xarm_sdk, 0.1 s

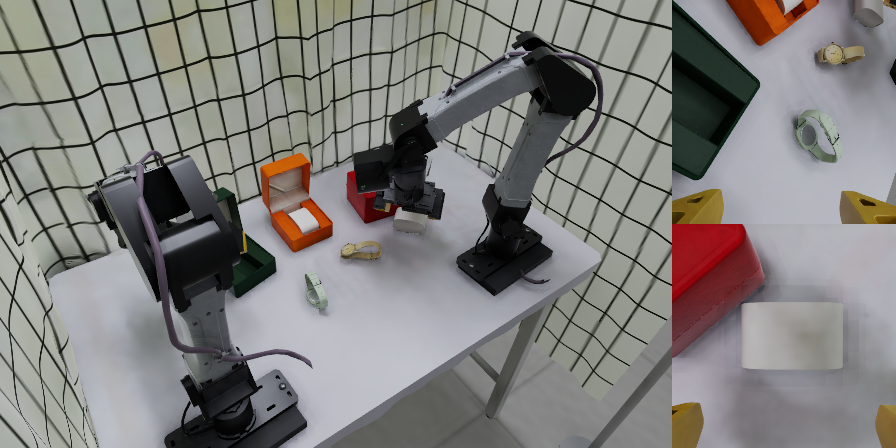R 159 -188 83, 25 -33 -91, -79 -61 1, 79. L 217 187 134, -5 -75 -66, -59 -51 63, 54. Camera -374 388 750, 59 -43 -68, -59 -81 0
right.set_servo_cartesian([158.6, -188.1, 83.3, 179.7, -24.8, -51.9])
right.set_gripper_position(714)
left.set_servo_cartesian([217.5, 186.8, 134.4, 136.4, -24.3, -27.5])
left.set_gripper_position(492)

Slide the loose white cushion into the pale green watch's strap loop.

right.set_servo_cartesian([159.0, -188.3, 83.5, 179.7, -25.0, -51.9])
right.set_gripper_position(724)
left.set_gripper_position(502)
